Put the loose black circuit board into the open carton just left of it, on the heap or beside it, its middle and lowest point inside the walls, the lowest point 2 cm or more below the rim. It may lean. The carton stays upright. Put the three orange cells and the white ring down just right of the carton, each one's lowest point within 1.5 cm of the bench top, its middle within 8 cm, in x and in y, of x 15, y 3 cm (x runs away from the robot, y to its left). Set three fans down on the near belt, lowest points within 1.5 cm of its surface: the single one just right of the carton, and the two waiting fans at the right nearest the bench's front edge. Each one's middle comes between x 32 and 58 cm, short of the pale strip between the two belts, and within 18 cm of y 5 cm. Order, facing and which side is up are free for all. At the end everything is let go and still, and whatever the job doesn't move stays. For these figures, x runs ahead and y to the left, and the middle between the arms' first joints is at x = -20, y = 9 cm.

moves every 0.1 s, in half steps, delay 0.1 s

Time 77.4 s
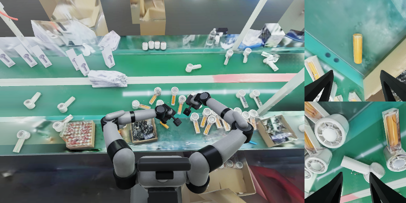C561 R577770393516597520419501559039e600680310 L527775368501600500430500429068e447703330

L494494501e502482501
L496502499e502486501
L495502504
L496506502
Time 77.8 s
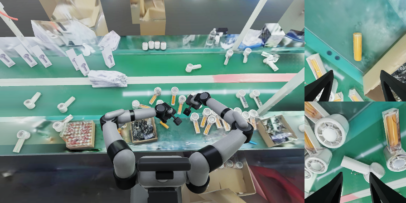C561 R577770393516597520419501559039e600680310 L527773368501600500430500428068e447701330

L496506502
L494506501
L494506501
L496506499
L497506500
L497506500
L496506499
L494506501
L496506499
L490506503498494499500e494502498
L473510508496488495500e480504491
L444514514494476491500e458508480
L414518520491464489500e437512468
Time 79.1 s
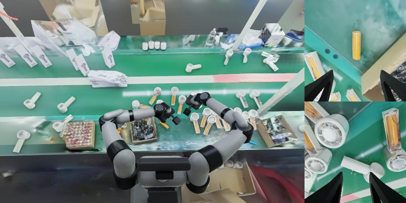C561 R577770393516597520419501559039e600680310 L522773370504600498435501424068e443701327

L392522521489456487500e424514456
L368526519489450487500e415510444
L350526514491446489500e411504432
L339526506493444493500e414496424
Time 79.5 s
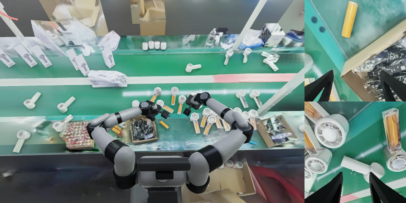C561 R577770393516597520419501559039e600680310 L499776374515599495463501407068e428702318

L334524495495444497500e421488422
L336520486496448499500e432480420
L343514479498454503500e443474425
L358510475498458506500e455470432
